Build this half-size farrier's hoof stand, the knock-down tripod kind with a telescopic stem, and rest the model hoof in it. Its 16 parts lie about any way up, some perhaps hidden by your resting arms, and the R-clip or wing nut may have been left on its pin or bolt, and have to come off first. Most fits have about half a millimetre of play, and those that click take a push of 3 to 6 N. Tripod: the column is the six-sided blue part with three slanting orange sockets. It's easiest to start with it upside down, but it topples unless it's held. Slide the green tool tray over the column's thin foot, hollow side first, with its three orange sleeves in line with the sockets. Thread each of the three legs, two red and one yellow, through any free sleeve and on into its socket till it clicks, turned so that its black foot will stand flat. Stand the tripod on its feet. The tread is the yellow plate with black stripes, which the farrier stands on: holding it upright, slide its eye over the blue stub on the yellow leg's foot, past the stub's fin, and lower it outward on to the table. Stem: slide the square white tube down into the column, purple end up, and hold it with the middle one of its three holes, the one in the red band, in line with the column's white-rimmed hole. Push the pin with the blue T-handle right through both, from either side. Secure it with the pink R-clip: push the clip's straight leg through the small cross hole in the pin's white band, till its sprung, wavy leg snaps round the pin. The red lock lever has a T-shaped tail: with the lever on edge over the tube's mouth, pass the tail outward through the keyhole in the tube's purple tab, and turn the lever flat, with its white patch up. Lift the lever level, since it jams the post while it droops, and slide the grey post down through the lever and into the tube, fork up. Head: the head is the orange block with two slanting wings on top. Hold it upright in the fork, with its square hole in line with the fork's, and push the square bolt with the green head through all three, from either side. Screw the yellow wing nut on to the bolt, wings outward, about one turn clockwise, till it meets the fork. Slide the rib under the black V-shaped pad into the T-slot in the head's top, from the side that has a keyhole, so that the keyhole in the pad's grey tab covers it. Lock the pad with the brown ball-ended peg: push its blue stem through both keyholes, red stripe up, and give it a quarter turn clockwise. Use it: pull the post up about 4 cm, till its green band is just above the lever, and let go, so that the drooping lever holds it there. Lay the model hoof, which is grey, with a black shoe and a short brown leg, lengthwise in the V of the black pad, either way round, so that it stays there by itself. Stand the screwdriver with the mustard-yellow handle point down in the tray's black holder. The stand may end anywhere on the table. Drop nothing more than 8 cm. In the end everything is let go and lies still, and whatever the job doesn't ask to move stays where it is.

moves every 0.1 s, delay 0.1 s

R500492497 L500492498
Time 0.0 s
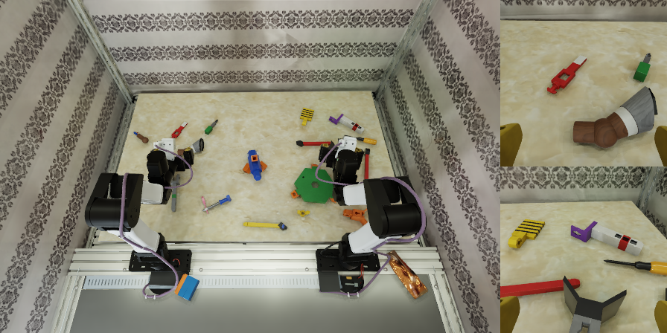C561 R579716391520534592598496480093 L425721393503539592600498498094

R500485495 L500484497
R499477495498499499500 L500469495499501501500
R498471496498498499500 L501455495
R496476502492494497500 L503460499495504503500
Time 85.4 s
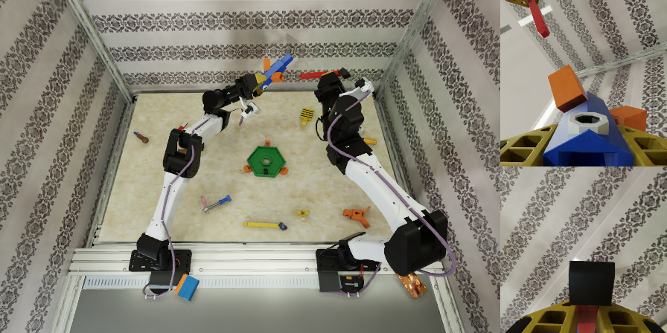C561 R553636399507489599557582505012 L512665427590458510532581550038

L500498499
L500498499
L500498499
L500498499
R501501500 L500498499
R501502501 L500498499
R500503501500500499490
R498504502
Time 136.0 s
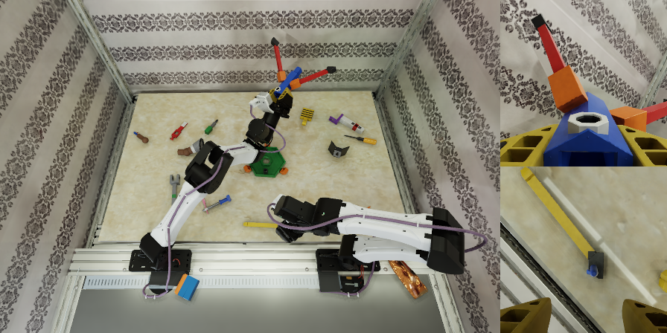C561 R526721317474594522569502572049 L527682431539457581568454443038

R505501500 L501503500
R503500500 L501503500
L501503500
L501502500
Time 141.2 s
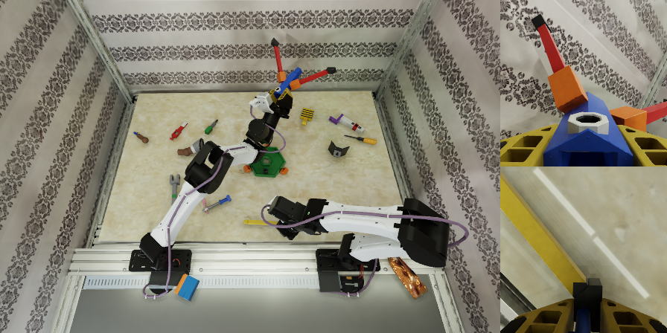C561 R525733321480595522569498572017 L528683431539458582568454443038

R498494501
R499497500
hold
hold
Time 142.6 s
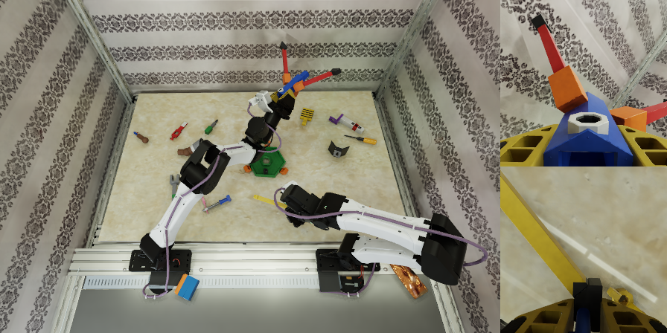C561 R534723333482589541587495548017 L532681426552464578549438439038

R545473553521540501490 L515526469472538491490
R542474553521538501490 L501532479470536492490
R534485549518530501490 L487536486468534493490
R524491548517524502490 L472535494466531492490
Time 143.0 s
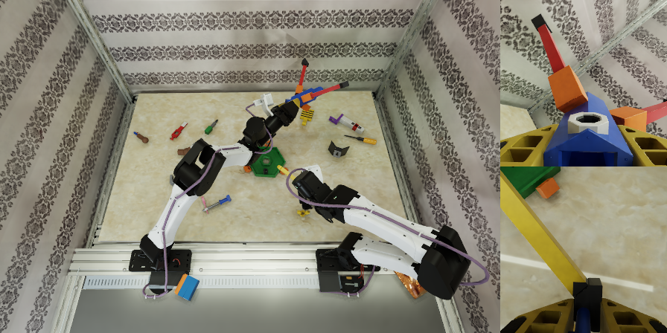C561 R547717347501582557599490512017 L537684416573474563521420444038

R512496537513515502490 L464533494465529492490
R504497526510509502490 L463530489464528492490
R501497516508505501490 L466527481463529492490
R501498512507504500490 L468525474462529493490
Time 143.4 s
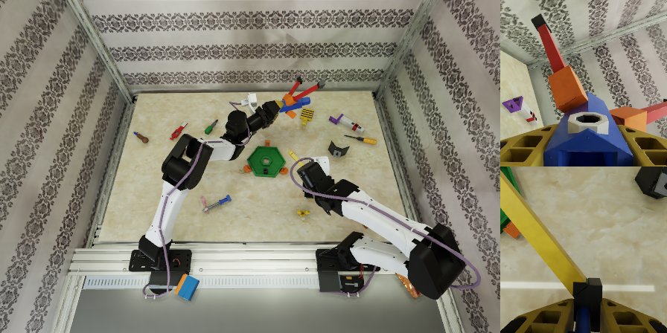C561 R551716355508578562600492498017 L524693419585486552503404471038

R503499510506504499490 L472522472465527494490
R503500510506504499490 L474521472468523495490
R504500509505504499490 L482518476476518497490
R503501507504503499490 L489517479482513499490
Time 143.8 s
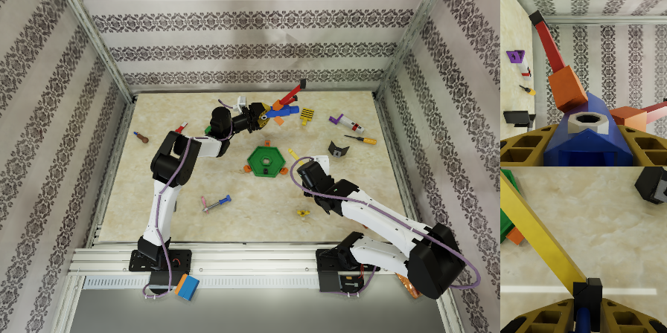C561 R551715356508576564600493497017 L515696415593493536492400501038

R503503504503503499490 L495514483488509500490
R503503502 L497512486492506501490
R502503500 L497511489494504501490
L496511491495503502490
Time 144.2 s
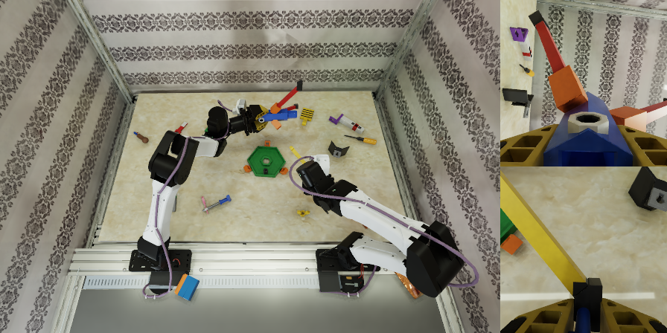C561 R552715358510574567599491494017 L514697413595494530491401511038

L496512492496502502490
L496513492496502502490
L496512494496502502490
L497508497497501501490
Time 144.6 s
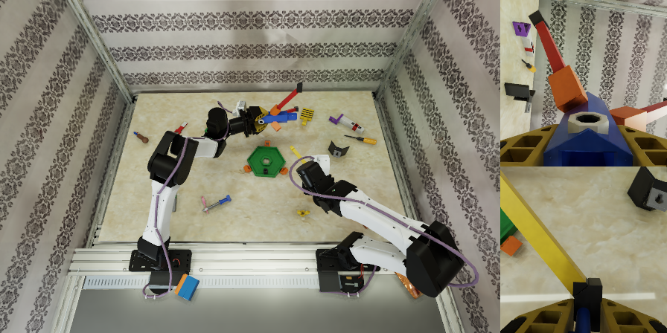C561 R552715358511574567599492493017 L513698411596496528492401513038

L498504500
L499502500
hold
hold
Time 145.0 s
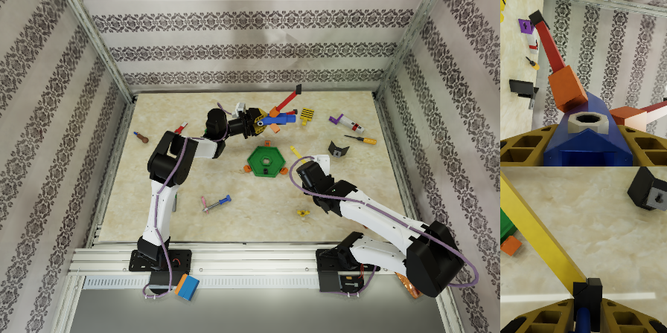C561 R552715358511574567599492493017 L513699410596497528492401515038

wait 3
R500501501499499500490
R500502502
R499502505498499500490
R497502507
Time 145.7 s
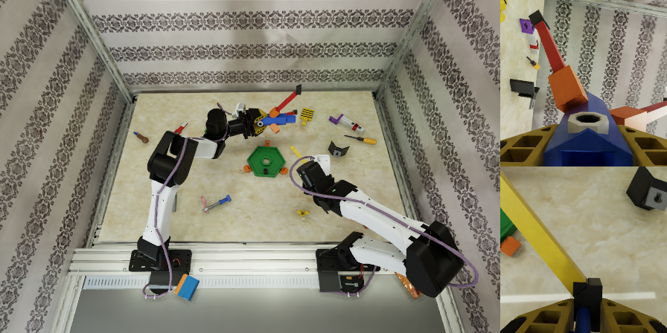C561 R553716358511574567599492492017 L513700410596497528492401515038

R495500507
R491496508500497501490
R491493508501496502490
R491492508501497502490
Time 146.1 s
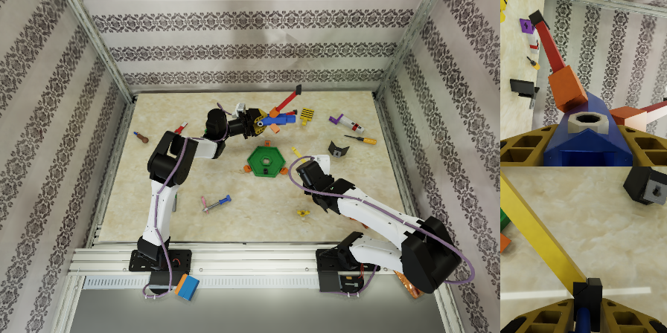C561 R553718359514575564599489491017 L513700410596497528492401515038

R491491507502497503490
R491491507502497503490
R491491507502497503490
R491491507501497503490
R492491506501497502490
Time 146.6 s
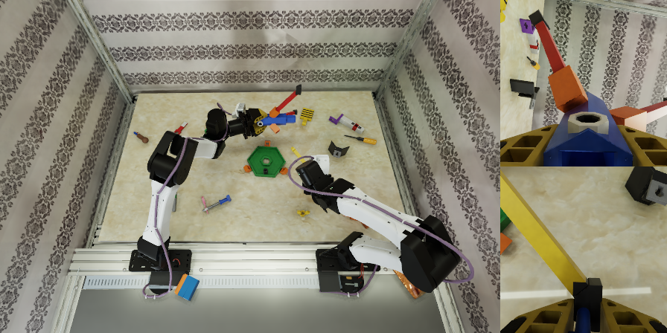C561 R553718359513575564599490492017 L513700410596497528492401515038

R494493505
R497497502
hold
hold
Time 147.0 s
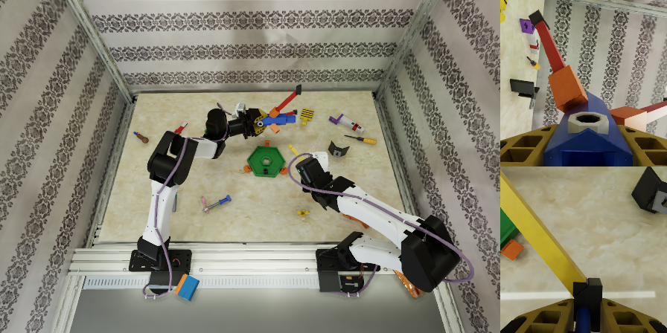C561 R551716360510575565599492494017 L513700410596497528492401515038

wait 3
R501500500
R500500501
R499499502
R498499502
R498499503
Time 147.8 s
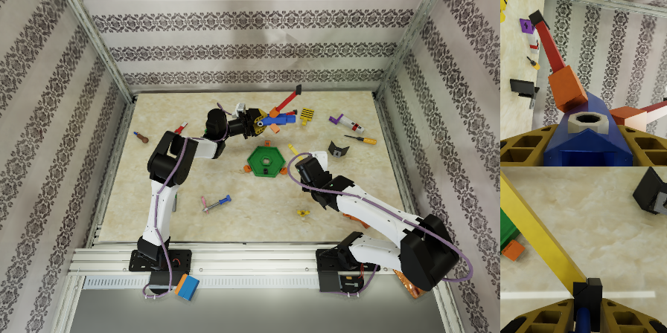C561 R551716361510575565599492494017 L513700410596497528492401515038

R498499502
R498499503
R498498503
R498498503
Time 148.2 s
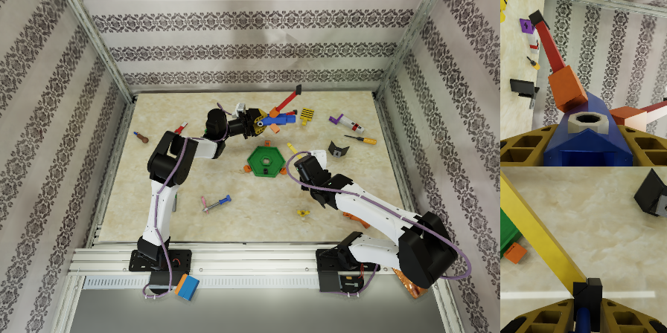C561 R550715362510575565599491494017 L513700410596497528492401515038

R498499503
R498499502
R498500501
R499499501
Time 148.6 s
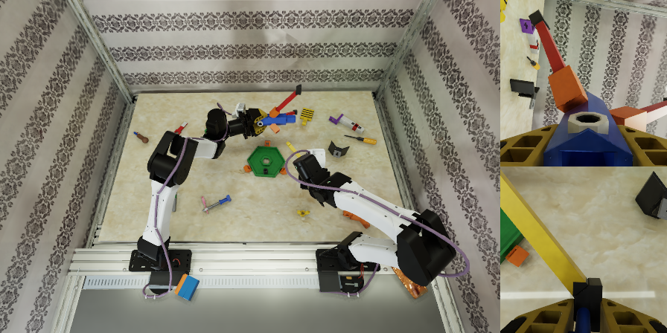C561 R549715363510575565599491494017 L513700410596497528492401515038

hold
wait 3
R499500500499500500506
hold
R498499501
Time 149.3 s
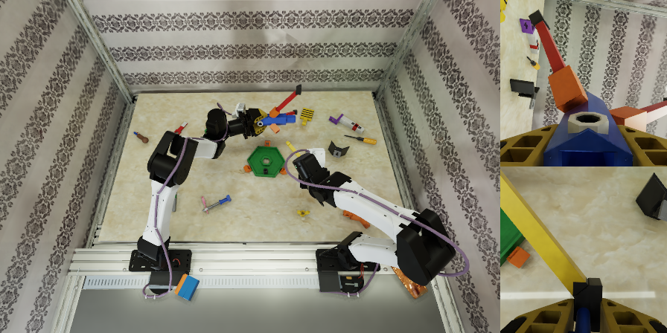C561 R549714363510575565599491494017 L513700410596497528492401515038

R498499500
R497499501
R497499501
R497500501
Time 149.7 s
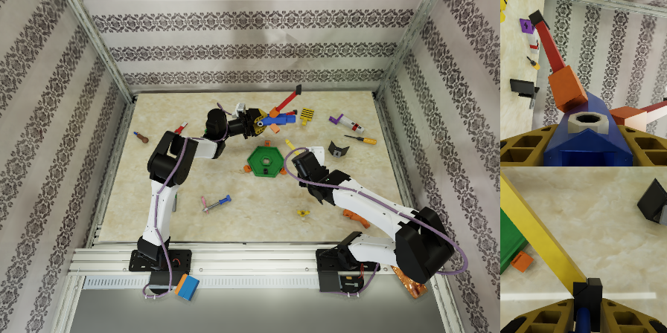C561 R548713364510575566600492494017 L513700410596497528492401515038

R497500501
R497500502
R497500502
R497500502
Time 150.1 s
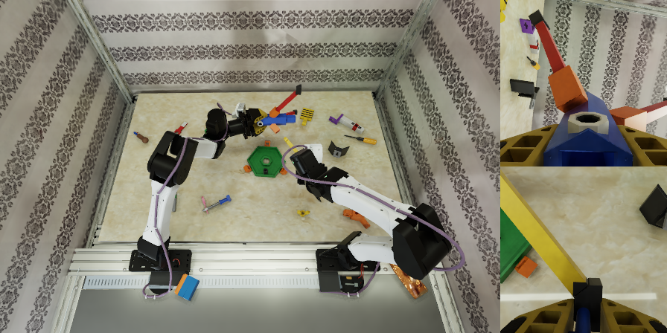C561 R547713366510575566600492494017 L513700410596497528492401515038

R497501502
R497501502
R497501502
R497500503
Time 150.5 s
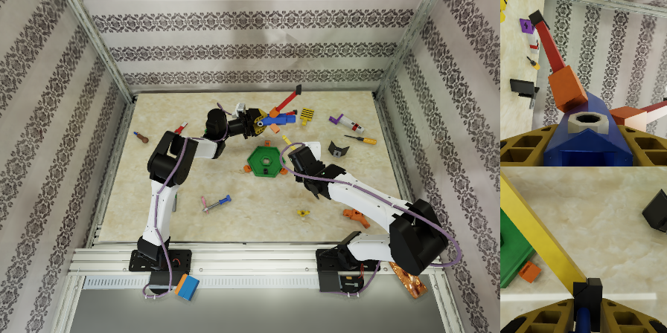C561 R546712368510575565599492494017 L513700410596497528492401515038

R496500503
R496501504
R496501504
R496501504
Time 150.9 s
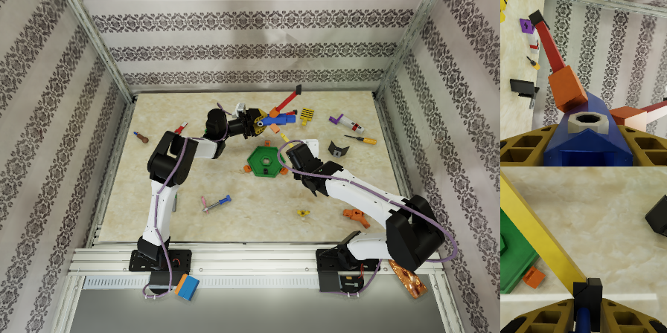C561 R544712370510575565599491494017 L513700410596497528492401515038

R495501505
R496501504
R497501503
R498501501
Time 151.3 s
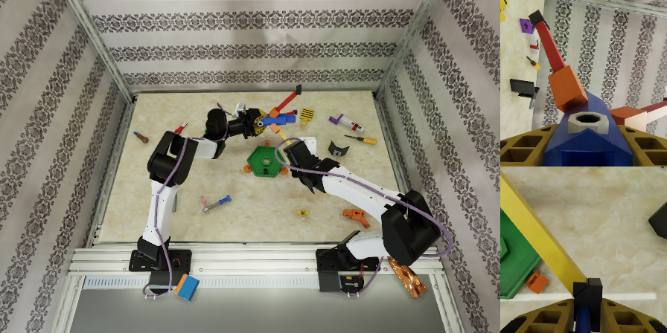C561 R543712372510575565599491495017 L513700410596497528492401515038

hold
hold
hold
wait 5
R499500500
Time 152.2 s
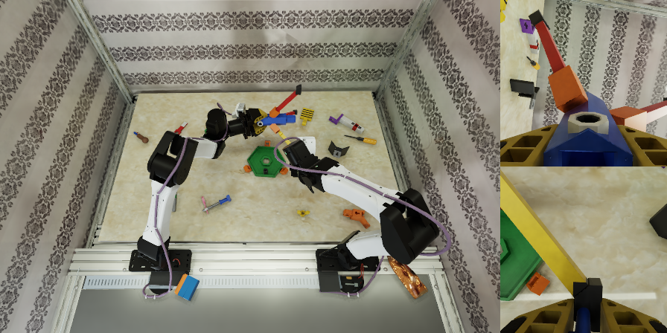C561 R542712372511576565599491494017 L513700410596497528492401515038

hold
R498500500
R498500500
R498499501
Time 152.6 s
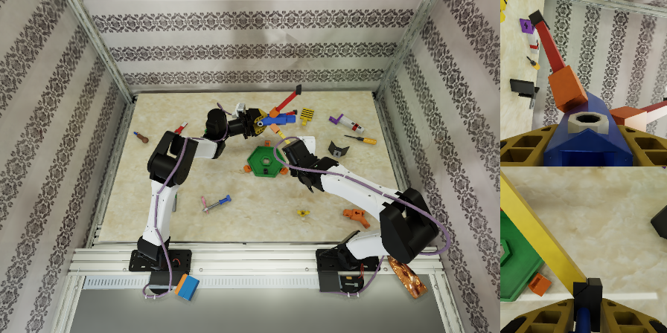C561 R542711372510576565599492494017 L513700410596497528492401515038

R498499502
R498499502
R499500502
R499499503
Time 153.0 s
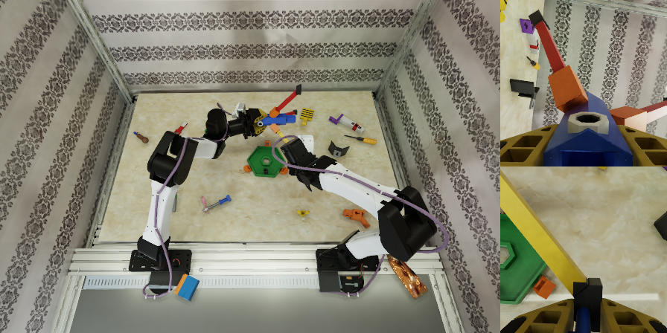C561 R540711373510575565600492494017 L513700410596497528492401515038

R499499504
R498498506
R498498506
R498498506
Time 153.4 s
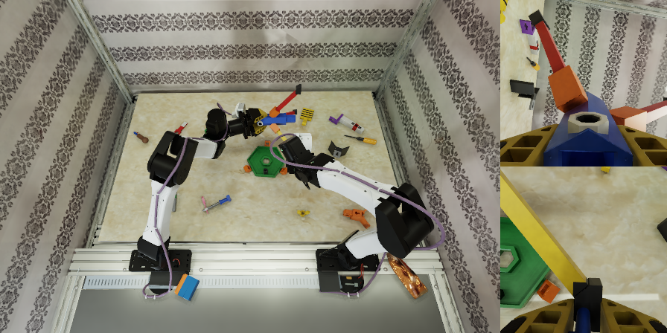C561 R539710375509576565600492495017 L512700410596497528492401515038

R498498506 L501500499
R498498505 L502500498
R497498505501500499500 L502501497500502500490
R497497505 L503501496
